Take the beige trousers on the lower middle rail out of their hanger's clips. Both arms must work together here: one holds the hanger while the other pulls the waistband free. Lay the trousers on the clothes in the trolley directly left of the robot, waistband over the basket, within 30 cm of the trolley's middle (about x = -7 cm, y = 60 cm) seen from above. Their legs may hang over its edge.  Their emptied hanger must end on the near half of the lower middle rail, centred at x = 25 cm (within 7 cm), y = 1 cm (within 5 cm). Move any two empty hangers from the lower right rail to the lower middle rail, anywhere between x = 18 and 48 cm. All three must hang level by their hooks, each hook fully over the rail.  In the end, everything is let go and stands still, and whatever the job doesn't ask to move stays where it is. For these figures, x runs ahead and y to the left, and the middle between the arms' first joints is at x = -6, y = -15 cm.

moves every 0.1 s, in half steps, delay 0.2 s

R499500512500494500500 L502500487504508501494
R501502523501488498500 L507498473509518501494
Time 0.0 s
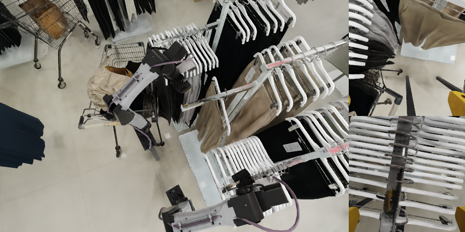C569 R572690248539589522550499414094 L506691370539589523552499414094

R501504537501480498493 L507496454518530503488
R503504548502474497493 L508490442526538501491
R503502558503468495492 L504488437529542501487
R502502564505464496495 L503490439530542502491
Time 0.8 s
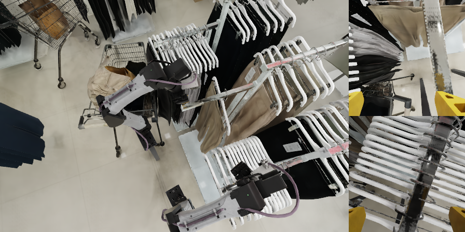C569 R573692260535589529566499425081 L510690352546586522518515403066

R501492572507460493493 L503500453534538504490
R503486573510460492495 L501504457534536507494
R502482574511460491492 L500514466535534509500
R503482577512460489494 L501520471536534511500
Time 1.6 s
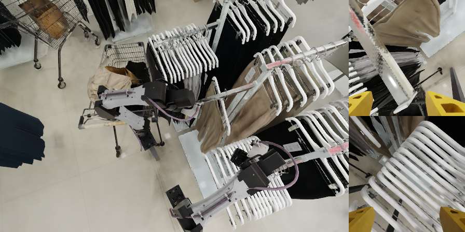C569 R573698279522588541588500453062 L513695334548584525470542414050

R491502586511460491495 L502524480538534512500
R490506588510460492500 L503528478538534512500
R486512590510460492495 L506530477539534515500
R486516590512460494500 L507532476539534515500
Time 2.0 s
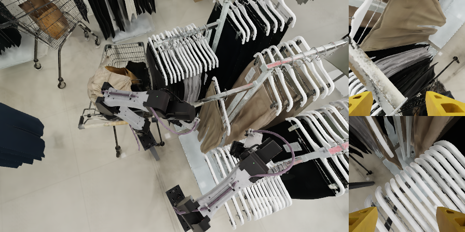C569 R573701291516587546595499470056 L513699328547583529451552430050

R483518591512460494495 L509530477539534515504
R482524590511460495500 L507530476537534513500
R484514565508470496500 L506518487529524508500
R486512566508470496500 L506520487529524508500
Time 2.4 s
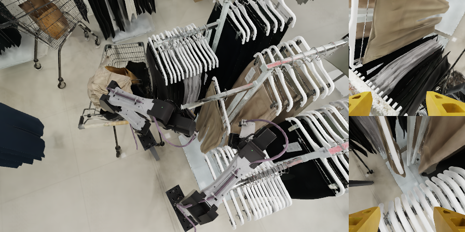C569 R572706302510586550599497485051 L514705323546582533435557449051

R486512573511468495500 L507522483532526510500
R490504564511474495500 L505520486526522508500
R492508560509478497495 L505526489529520511500
R499504560512482496495 L506528492532522510500
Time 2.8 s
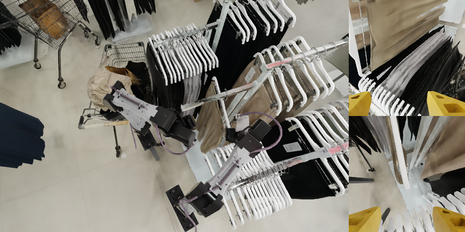C569 R570714312502586551600497500050 L514709318546581537424557470053

R500498553512484496500 L507524493528518509500
R497502549509486497500 L507528497530516509500
R499498548511488495500 L507528500530514506500
R500496549511490495500 L507532500531514507500
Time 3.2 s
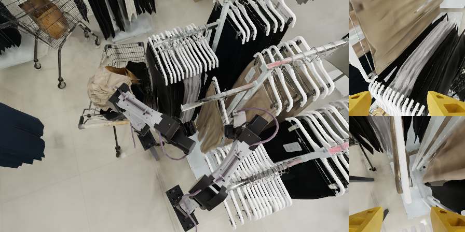C569 R570718318499586551600497506046 L515714316544579542418555484053

R499492536509490497500 L505518503524510504500
R502490533509492497500 L507512505520508502500
R503484531509494497500 L507512505519508501500
R503486531509494497500 L505516503519508504500
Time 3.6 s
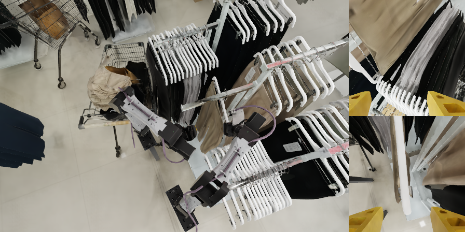C569 R569722322498586551600497509046 L515719315543576549414551496053

R501486530509494497500 L503516502521508505500
R501488530509494497500 L504514501519506504500
R501488530509494497500 L505516503519506504500
R499488529508494498500 L505512503516506501500
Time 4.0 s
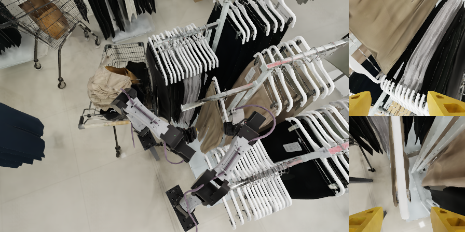C569 R570723323498586551600497509046 L516721315543574552413549502053

R499486526508494498500 L503506502513504499500
R500482524509496497500 L502500501508504498500
R498478523509496497500 L502498504507502497500
R497480522509496497500 L502498504507502497500
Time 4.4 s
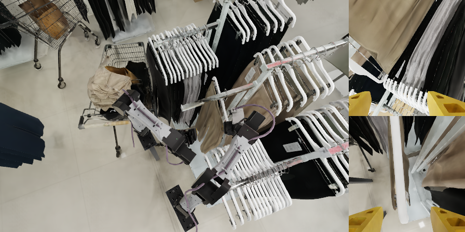C569 R570724324498586551600497509046 L516723315542572556412546507053

R498480520508496498500 L502498504507502497500
R499482516507496500500
R499488512506498499500
R498498506
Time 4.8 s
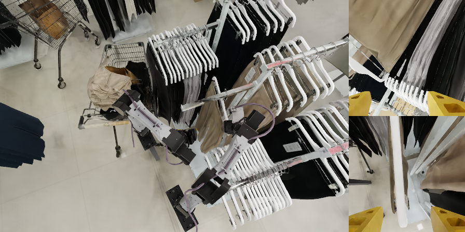C569 R570723326498585553599496510046 L516723316543570557412547508053

hold
hold
hold
hold
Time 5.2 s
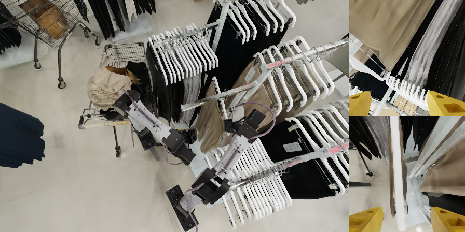C569 R570721327498583555599495511046 L517723316544569558412547510053

R492518509498496503500 L501522498513506506500
R483534517494492505500 L505540496527512514500
R482550526491490506500 L504554498538516519500
R486554531491490506500 L507554500541516518500
R491548530492492504488 L510552500543516515500
R495540528495494504488 L511552498545516516500
